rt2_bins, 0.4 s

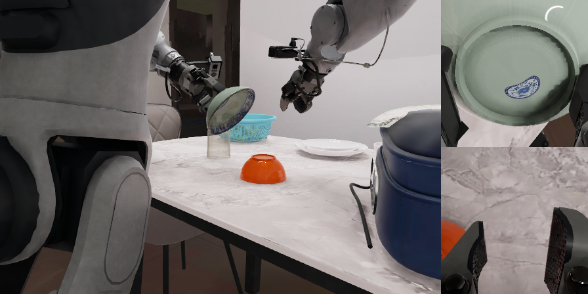R 393 -254 168, 54 49 -69, 72 -69 7, 37. L 337 -80 186, -5 -84 -54, -58 -41 70, 67. Camera -469 -392 222, 92 35 -18, 36 -93 0

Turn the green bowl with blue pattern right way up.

0 85 202 150 184 89 145 174 142 178 144 60 175 162 160
